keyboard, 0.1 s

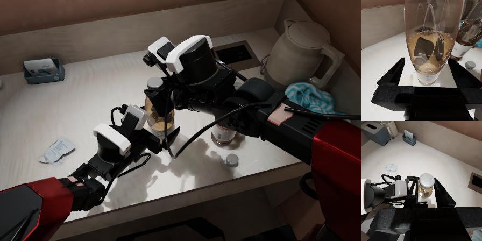R -51 430 345, -60 55 58, 69 0 73, 33. L -51 556 341, 56 24 79, 82 -1 -57, 100. Camera 654, 0 85 52, 100 0 0

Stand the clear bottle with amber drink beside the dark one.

R> x33
